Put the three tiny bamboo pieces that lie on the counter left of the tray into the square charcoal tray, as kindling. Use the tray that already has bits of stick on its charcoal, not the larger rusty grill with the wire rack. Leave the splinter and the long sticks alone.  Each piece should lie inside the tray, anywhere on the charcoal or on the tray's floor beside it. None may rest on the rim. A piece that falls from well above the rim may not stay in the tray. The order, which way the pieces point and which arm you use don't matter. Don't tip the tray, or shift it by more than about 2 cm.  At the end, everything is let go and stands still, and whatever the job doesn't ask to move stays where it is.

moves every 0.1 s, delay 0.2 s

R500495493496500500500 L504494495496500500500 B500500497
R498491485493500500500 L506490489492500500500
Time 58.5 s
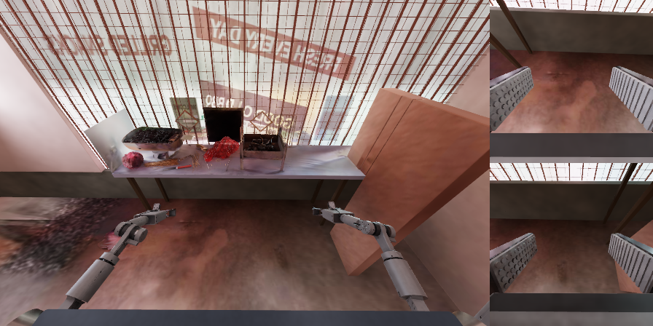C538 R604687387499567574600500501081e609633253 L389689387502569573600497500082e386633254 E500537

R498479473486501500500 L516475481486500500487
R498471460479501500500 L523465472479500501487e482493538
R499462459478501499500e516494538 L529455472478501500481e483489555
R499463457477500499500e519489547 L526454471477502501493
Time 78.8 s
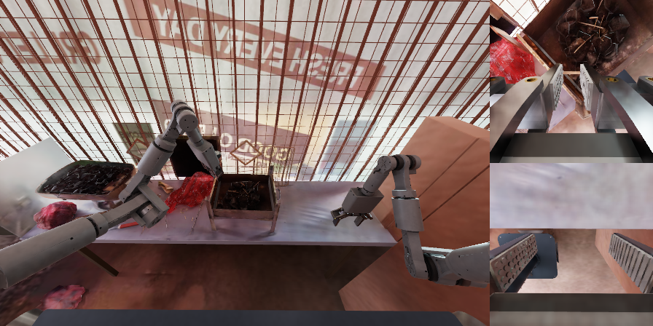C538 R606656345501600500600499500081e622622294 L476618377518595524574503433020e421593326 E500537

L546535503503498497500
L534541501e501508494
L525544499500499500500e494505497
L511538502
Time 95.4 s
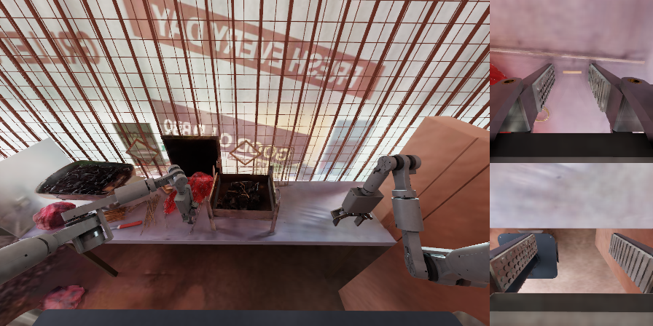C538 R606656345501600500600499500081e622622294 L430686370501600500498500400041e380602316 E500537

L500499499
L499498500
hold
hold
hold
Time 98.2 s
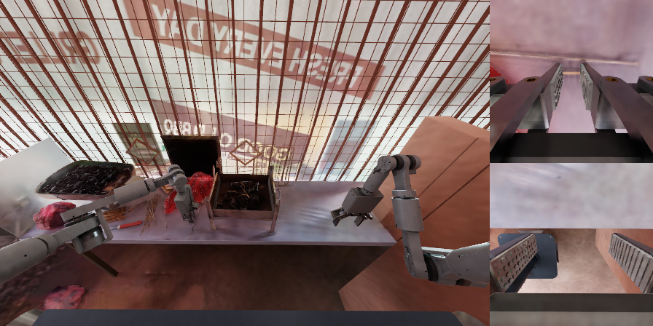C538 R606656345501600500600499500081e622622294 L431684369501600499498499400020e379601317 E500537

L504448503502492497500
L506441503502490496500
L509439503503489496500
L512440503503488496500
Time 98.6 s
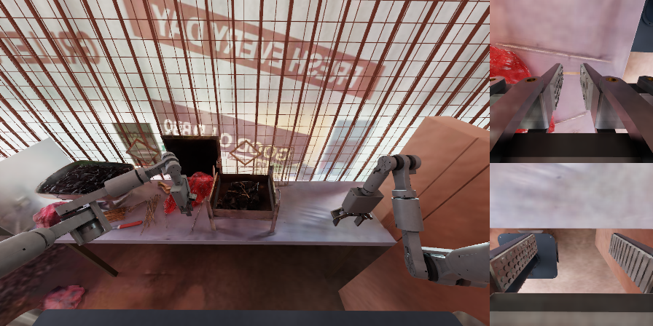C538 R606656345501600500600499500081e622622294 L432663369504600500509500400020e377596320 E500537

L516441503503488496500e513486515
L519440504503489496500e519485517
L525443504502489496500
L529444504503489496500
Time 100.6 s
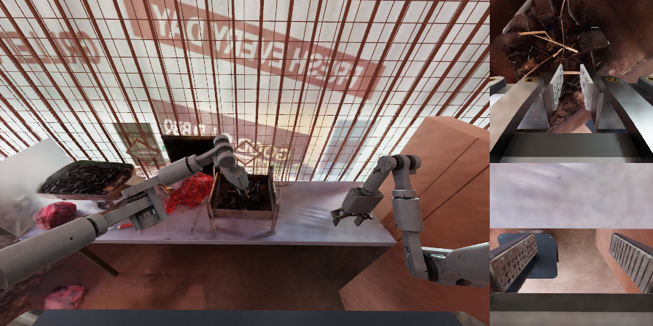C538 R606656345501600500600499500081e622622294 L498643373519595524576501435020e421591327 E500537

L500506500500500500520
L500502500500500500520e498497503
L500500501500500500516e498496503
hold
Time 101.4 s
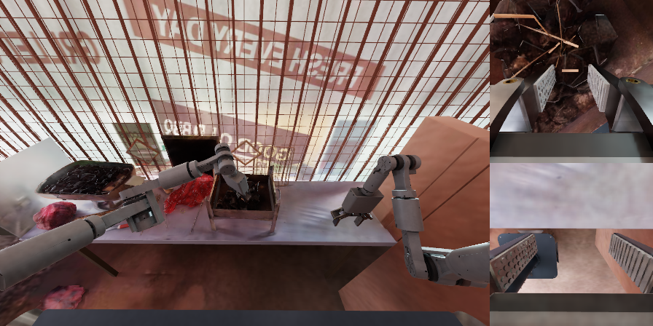C538 R606656345501600500600499500081e622622294 L497647373518596523576501435039e419591327 E500537

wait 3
L500491500
L500482500
L500464500
L500448498
L498443488e500469516
L495445478e498472514
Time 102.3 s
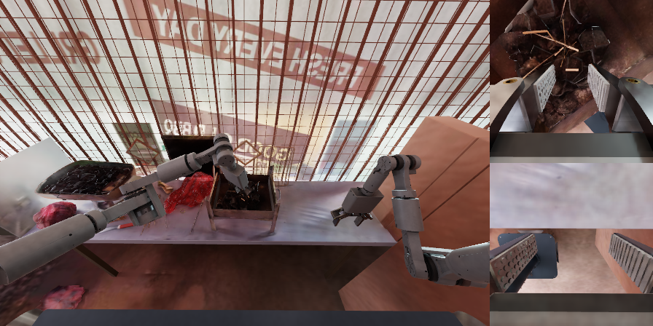C538 R606656345501600500600499500081e622622294 L496633373517596523576501436039e420585330 E500537

L491459471
L491471465
L493484473
L497491484
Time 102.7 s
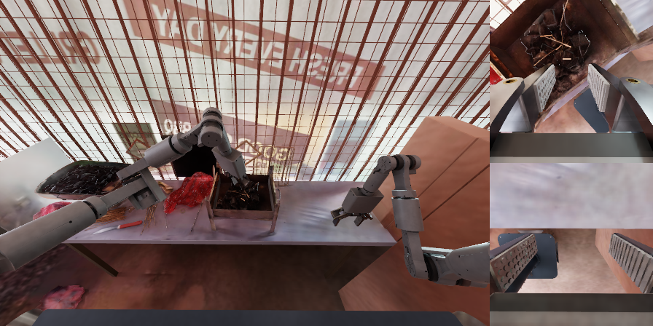C538 R606656345501600500600499500081e622622294 L493615361517596524577502436039e420578334 E500537

L498497492
L500500498e496495503
Le496495503
hold
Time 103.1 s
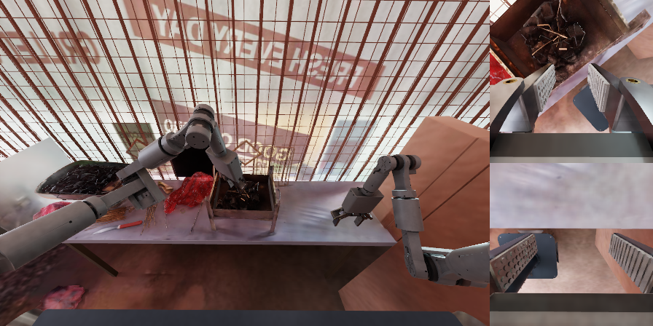C538 R606656345501600500600499500081e622622294 L492613356518596523576501435039e419577334 E500537

hold
hold
hold
hold
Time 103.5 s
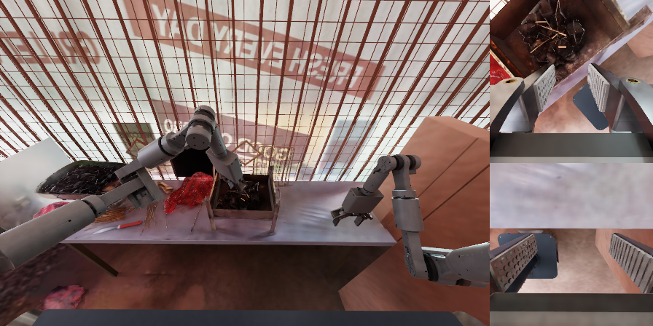C538 R606656345501600500600499500081e622622294 L492614356517596523576502435039e419577334 E500537

hold
hold
hold
hold
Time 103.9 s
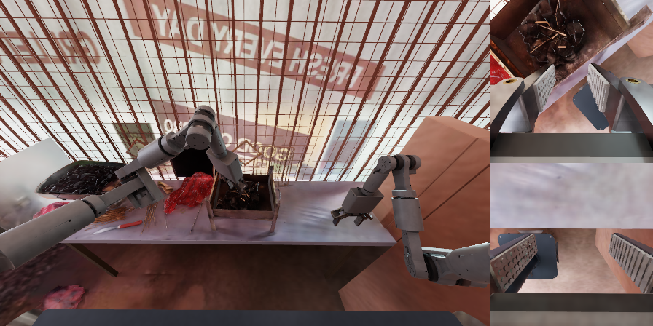C538 R606656345501600500600499500081e622622294 L492614356517596523576502435039e419577334 E500537

hold
hold
hold
hold
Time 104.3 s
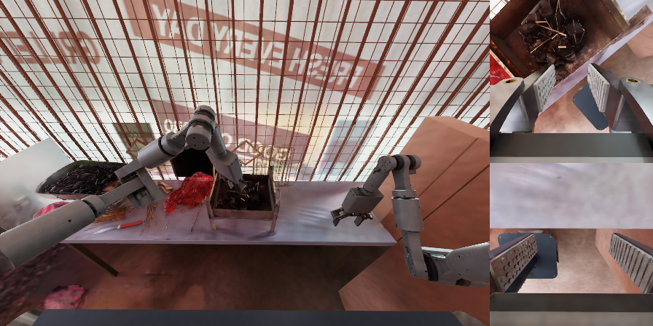C538 R606656345501600500600499500081e622622294 L492614356517596523576502435039e419577334 E500537

done
